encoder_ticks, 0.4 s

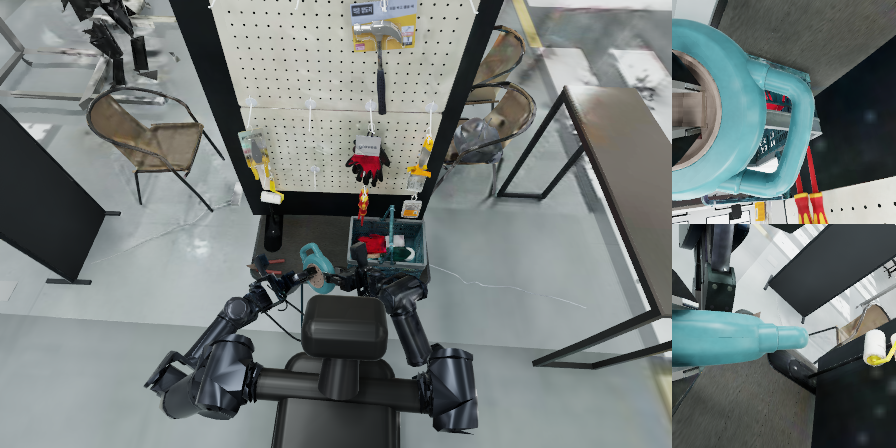R joints -5 -7 21 -118 -32 70 8, 409 47 236, 41 73 -55, 62 -67 -42, 43. L joints 9 40 -16 -107 108 28 11, 418 120 205, 61 -68 -41, 11 -44 89, 26. Camera -101 -5 1374, 53 3 -85, 6 -100 0
1987,1967,2284,700,1683,2846,2140,43,2150,2499,1869,833,3277,2363,2177,26

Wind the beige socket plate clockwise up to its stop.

1987,1967,2283,700,1682,2846,2140,0,2105,2603,1754,735,2745,2298,2014,0
